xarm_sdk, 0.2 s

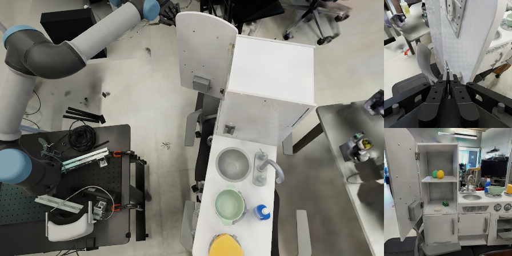R 635 562 373, 61 -50 -62, -63 -78 0, 2. Camera 633 -270 1133, 3 41 -91, 100 -7 0
arm.set_servo_cartesian([634.7, 562.2, 373.3, 180.0, -52.0, -39.1])
arm.set_gripper_position(18)

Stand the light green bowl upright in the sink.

arm.set_servo_cartesian([654.4, 559.8, 386.0, 179.9, -51.7, -39.2])
arm.set_gripper_position(12)
